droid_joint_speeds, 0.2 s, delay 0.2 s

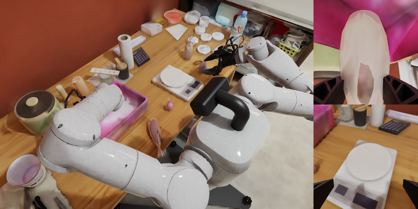R joints 11 55 -6 -128 55 31 48, 263 -412 185, 75 31 -58, 40 -92 2, 89. L joints 145 67 -130 -102 18 31 -70, 555 246 168, 62 52 -58, -64 76 0, 41. Camera -28 321 868, 39 -45 -81, -76 -65 0

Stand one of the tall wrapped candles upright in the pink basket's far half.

[0.00, 0.00, 0.00, 0.00, 0.00, 0.00, 0.00, 0.01, 0.08, 0.09, 0.10, 0.04, -0.07, 0.12, 0.14, 0.66]
